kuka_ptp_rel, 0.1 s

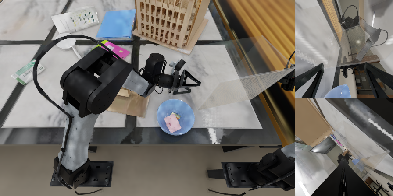R joints -42 133 100 -87 -64 4, 373 -438 105, 43 82 -38, -66 0 -75, 0. L joints -36 130 68 47 64 -60, 314 -107 103, -19 -98 -11, -30 -5 95, 98. Camera 2 77 556, 50 0 -87, 0 -100 0

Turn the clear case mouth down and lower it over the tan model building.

R: PTP_REL {A1 -0.08, A2 0.22, A3 -0.17, A4 -0.07, A5 -0.71, A6 -4.53}
L: PTP_REL {A1 -0.03, A2 -0.34, A3 -0.28, A4 -0.31, A5 -0.76, A6 1.80}
L: GRIP(98.2)
